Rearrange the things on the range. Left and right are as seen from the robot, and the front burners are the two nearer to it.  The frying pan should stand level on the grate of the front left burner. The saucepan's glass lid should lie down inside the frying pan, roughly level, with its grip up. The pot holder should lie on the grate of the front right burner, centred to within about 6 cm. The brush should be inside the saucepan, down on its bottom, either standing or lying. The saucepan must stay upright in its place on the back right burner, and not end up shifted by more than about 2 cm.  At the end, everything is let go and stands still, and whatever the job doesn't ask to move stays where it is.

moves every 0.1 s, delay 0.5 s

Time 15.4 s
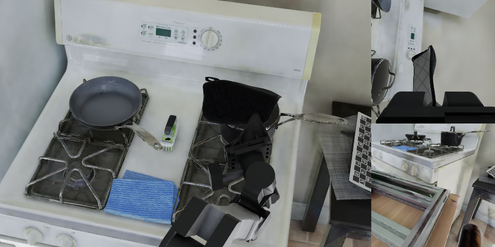C546 R534717460475478594491404475004

R495560473486505502497
R496559472487505501497
R500546479489505501497
R501547484491504501497
R502547488492503500497
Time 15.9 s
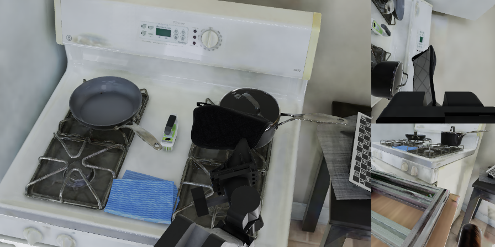C546 R527727448479485597488402482004

R502553487492503501497
R503554489491503502497
R503548491492503502497
R503539492494503501497
R503535493495502501497
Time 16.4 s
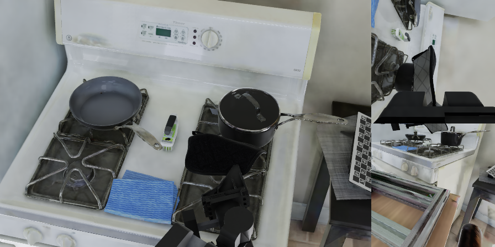C546 R524739441481494598486401491004

R503535493494502501497
R503533492494502502497
R502532492494502502497
R502532492494502502497
R501533492494502503497
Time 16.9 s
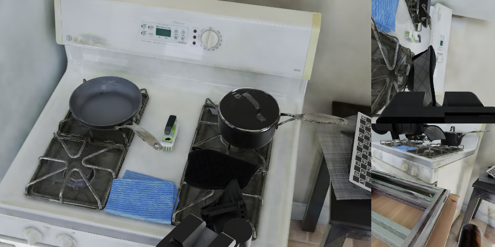C546 R524750440482499598486401496004

R501533492494502503497
R501530491494502503497
R501527492494502503497
R501523492494502503497
R502524492494502503497
